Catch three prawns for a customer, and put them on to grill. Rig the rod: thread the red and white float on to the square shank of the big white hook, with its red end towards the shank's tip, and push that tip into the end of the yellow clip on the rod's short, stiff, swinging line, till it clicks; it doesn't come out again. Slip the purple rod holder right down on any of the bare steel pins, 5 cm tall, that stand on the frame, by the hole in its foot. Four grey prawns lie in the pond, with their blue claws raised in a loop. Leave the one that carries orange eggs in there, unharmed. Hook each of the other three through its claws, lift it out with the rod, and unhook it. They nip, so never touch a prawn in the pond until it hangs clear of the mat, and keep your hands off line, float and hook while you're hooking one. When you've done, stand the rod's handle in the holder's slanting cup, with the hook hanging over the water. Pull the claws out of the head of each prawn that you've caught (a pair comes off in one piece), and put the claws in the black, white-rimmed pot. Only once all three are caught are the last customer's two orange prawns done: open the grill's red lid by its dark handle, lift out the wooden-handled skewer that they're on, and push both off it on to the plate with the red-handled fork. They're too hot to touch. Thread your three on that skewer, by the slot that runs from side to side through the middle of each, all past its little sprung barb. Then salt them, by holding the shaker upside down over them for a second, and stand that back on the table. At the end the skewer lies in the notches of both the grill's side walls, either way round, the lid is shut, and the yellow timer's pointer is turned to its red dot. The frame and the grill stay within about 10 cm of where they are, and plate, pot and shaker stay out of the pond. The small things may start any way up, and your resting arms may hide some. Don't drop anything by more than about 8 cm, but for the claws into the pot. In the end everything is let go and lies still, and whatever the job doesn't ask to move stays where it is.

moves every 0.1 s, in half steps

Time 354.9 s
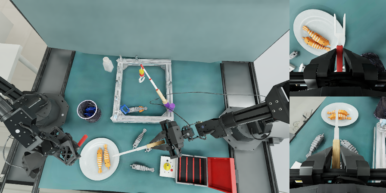C568 R507679263413543475473501596015 L432675266511599499433508574013

R490478503 L455534507474482535490
R490480503 L455536507474482535490
R488478504 L454536505474482538490
R488478504 L454540505474482538490
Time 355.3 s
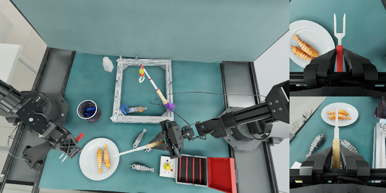C568 R507679263413543475473501596015 L424681268492598483426505567013

R488478504 L454544505475482539490
R490478503 L461554505480484533490
R488478504 L468556504485486527490
R488476504 L474552502490488520490
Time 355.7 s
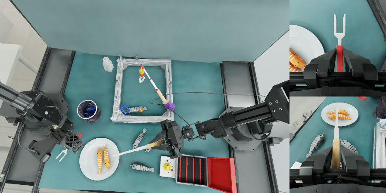C568 R507679263413543475473501596015 L419689269478593471421500561013

R488478504 L480542503492492516490
R488480504 L487536503496494511490
R488476504 L488532501499496508490
R488478504 L490530500501496504490
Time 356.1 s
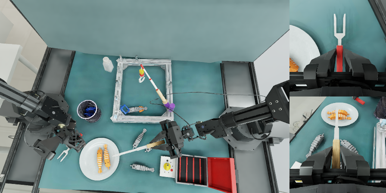C568 R507679263413543475473501596015 L418694269475591468420499560013

R488478504 L488528501
R488478504 L488526501
R490478503 L487526503500498507490
R488476504 L487526503500498507490
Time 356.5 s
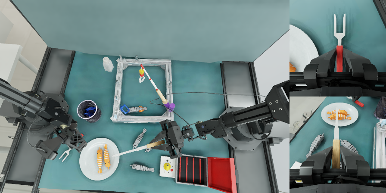C568 R507679263413543475473501596015 L418698269475591468420499559013

R490478503 L487520503
R490478503 L490514503
R490480503 L490510503
R490482503 L488510504501498504518
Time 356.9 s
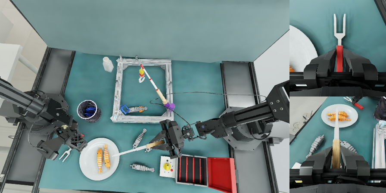C568 R507678263413542475473501596015 L418699269475591468419499559015

R492488503 L488510504501498504518
R492488503 L488508504501498504514
R492488503 L488508504
R492490503 L487508503
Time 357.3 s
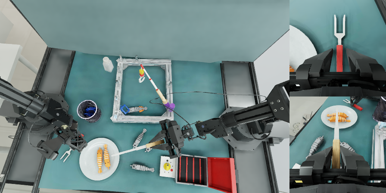C568 R506677263412542476474501596015 L418699269475591468419499559030

R494494502 L488508504
R496492501 L488508504
R497494500 L488508504
R496492501 L488508504
R496494501 L488508504
R496494501 L490506503
R496494501 L490508503
R496494501 L490508503
R496494501 L487508503
R497494500 L490508503
R497494500 L488508504
R497496500 L488508504
R496496501 L488508504
R497496502 L488508504
R498496501 L490508503
R497496500 L490508503
R497496500 L488508504
R497496502 L490508503
L488506504
R497496500 L488508504
R497496500 L488508504
R497496500 L490508503
R508482527496502501490 L492482503502496506510
R519468548493504500490 L492458503502492506510
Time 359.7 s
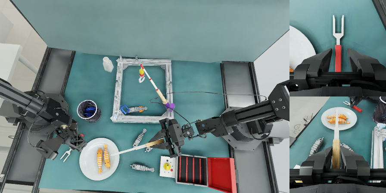C568 R506674265412540475474503597015 L417697269474591468419497558036

R528464567491506502490 L500440500501492504506
R534468567494506499490 L513456500502484503500
R535470566496504498490 L523474500504476505500
R536470563497504500490 L527488499502472506500
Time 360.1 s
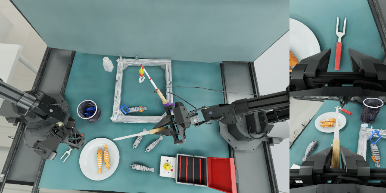C568 R511667277410538477479508597015 L418690270475591467413494550039

R536472563500506500490 L529492498502470506500
R537474565502508499490 L529496498502468506500
R535474562502506499490 L529498498502468506500
R534474564505508496490 L529502498502468506500
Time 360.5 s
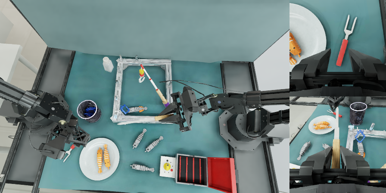C568 R516660289409536482484508598015 L422689270479591465406491533039

R535474566506510495490 L529502498502468506500
R533474563506510495490 L529500498504468505500
R531472567509512496490 L530500497502468506500
R528468569512512496490 L533500497502468506500
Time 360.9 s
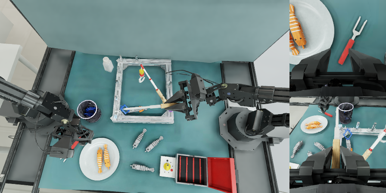C568 R522654300408539489491506599015 L426688270483591463402487515039

R525466569514512495490 L529502498502470506500
R515478546509508496490 L534502499503464508500
R505492524506504498490 L540500500505458506500
R498500507 L544500499505454506500
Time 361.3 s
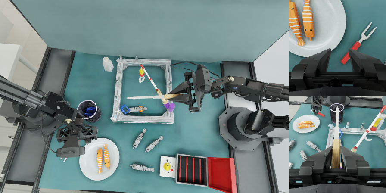C568 R525650307409540495495501600015 L430688270488592463402483491039

R496502505 L544500499505456506500
R496502505 L543500500503456508500
R496502505 L544500502505456506500
R496502505 L544500502506456508500
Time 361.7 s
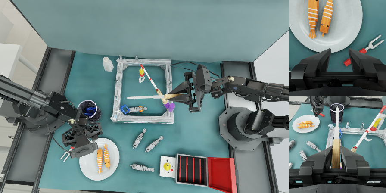C568 R525650307409540495495501600015 L436687269493593463409479464039

R496504505 L546498500505456506500
R496504505 L546498500505456506500
R496502505 L546498500505456506500
R496504505 L547498502505456506500
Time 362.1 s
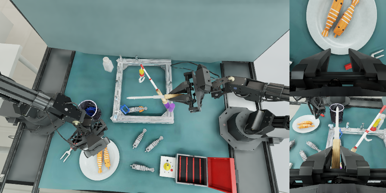C568 R525650307409540495495501600015 L442687269498594466423477440039

R496502505 L546500500505456506500
R495502504 L546500500504456505500
R496504505 L547498499505456504500
R496504505 L547498499505458504500
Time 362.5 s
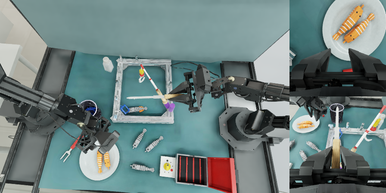C568 R525650307409540495495501600015 L449686269503595470445477420039

R496504505 L546498498506458505500
R495502506 L546498498505458506500
R495502504 L545498496504460505500
R496504505 L543498497505460506500
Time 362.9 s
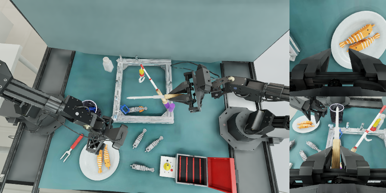C568 R525650307409540495495501600015 L456686268506597475470478407039

R495504504 L545496496505460504500
R495504504 L543496497506460505500
R496504505 L542498496506460505500
R496504505 L542498496506460505500
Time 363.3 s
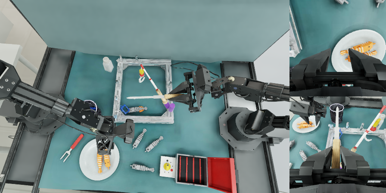C568 R525650307409540495495501600015 L462685268508598481498481402039

R496504505 L544496494505460504500
R496502505 L546494495505460504500
R496504505 L544496494504460505500
R496504505 L545496496504458505500
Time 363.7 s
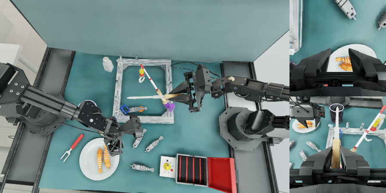C568 R525650307409540495495501600015 L469685267508599487525485404039

R496504505 L543496497506458505500
R495504504 L545494496506460505500
R496502505 L543494497506460505500
R496504505 L543494497505460504500
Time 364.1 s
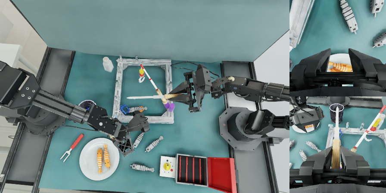C568 R525650307409540495495501600015 L477685267506600493551491414039

R495504504 L543494497505458504500
R496504505 L543494497505460504500
R495504504 L539494498504466505500
R495504504 L532494498502474503500
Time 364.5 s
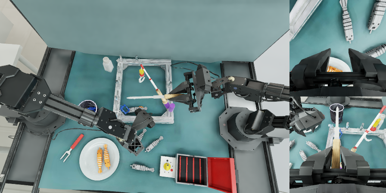C568 R525650307409540495495501600015 L483684266503600497570496428039

R496502505 L526500501503480500500
R495504504 L520506500502486499500
R496504505 L517508499502488499500
R496504505 L518508501502488499500
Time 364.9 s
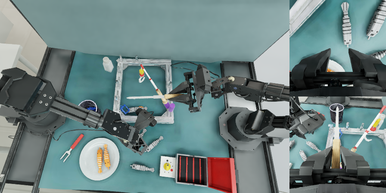C568 R525650307409540495495501600015 L486686266502600499576498435039

R496504505 L518508501502488499500
R495502504 L517506502500490497500
R496504505 L513500500
R496504505 L510496500
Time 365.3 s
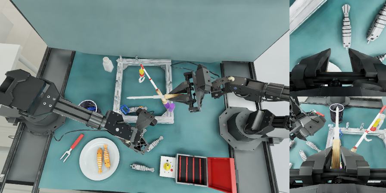C568 R525650307409540495495501600015 L487688266501600500579499438039

R495502504 L510494500
R496504505 L510496500
R496504505 L508494501
R495504504 L509494498
R496504505 L510494500
R496504505 L508494501
R496504505 L510494500
R496504505 L509494498
R496504505 L508494501
R495504504 L507496500
R495504504 L509494498
R497502502 L509494498
R496504505 L508494501
R496504505 L508496501
R496502505 L514496499499496498500
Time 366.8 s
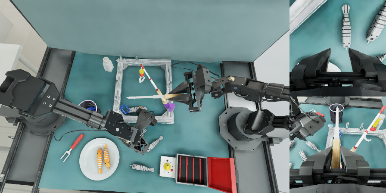C568 R525650307408540495495501600015 L487688266501600500579499439039

R496502505 L520496500499494498500
R496504505 L526494501499490496500
R495504504 L526492501499490496500
R496504505 L524492499499490496500
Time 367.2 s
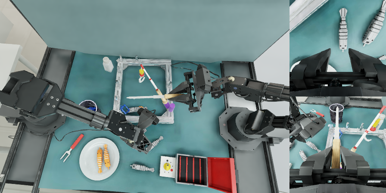C568 R525650307409540495495501600015 L490688266501600500582499442039

R496502505 L520494500499494496500
R497504502 L514492499
R497504502 L509494498
R495504504 L509494498
R495504504 L510494500
R496504505 L509494498
R497504502 L509494498
R497504502 L507494500
R497504502 L509492498
R496504505 L510494500
R496504505 L510494500
R496502505 L509492498
R497504502 L509494498
R497504502 L509494498
R497504502 L509494498
R497506502 L512510499
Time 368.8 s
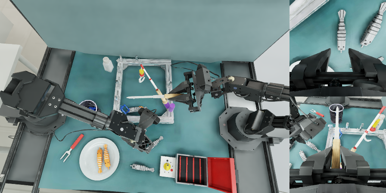C568 R524650307409540495495501600015 L491688266502600500583498444039

R497504502 L512524499
R498504501 L509532498499498496500
L507530500
L501524502
